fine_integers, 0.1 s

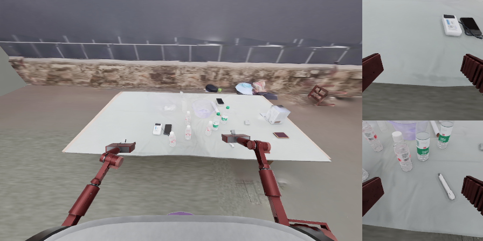R 693 -383 229, 79 2 -61, 2 -100 0, 92. L 641 412 190, 80 1 -61, 1 -100 -1, 92. Base. Head 0 41. Camera 57 0 934, 76 0 -65, 0 -100 0
69318,-38337,22883,-28132,-306,-13799,9200,64053,41211,18967,-28069,-27,-13923,9200,0,0,0,0,7169

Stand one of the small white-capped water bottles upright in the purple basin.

69286,-38327,22840,-28132,-306,-13799,9200,64068,41198,19018,-28069,-27,-13923,9200,123,0,32,0,7169
